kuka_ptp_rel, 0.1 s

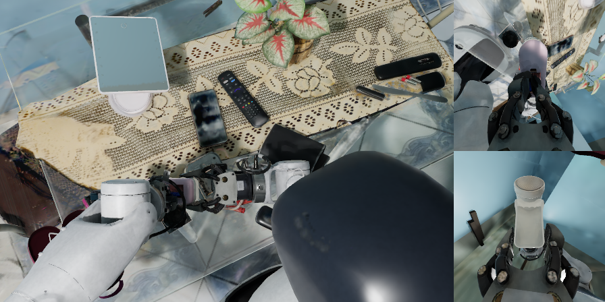R joints -75 -69 51 -102 88 23 12, 382 93 217, 40 91 12, -83 42 -37, 59. L joints 134 43 -138 -120 -144 35 29, 388 133 238, 25 -26 -93, 83 -43 35, 0. Camera 116 134 1200, 29 -16 -94, -49 -87 0

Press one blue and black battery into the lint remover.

R: PTP_REL {A1 0.03, A2 -0.04, A3 0.02, A4 -0.05, A5 0.12, A6 0.02, A7 -0.05}
R: GRIP(18.5)
L: PTP_REL {A1 0.54, A2 0.53, A3 -0.06, A4 0.13, A5 0.06, A6 -0.58, A7 0.14}
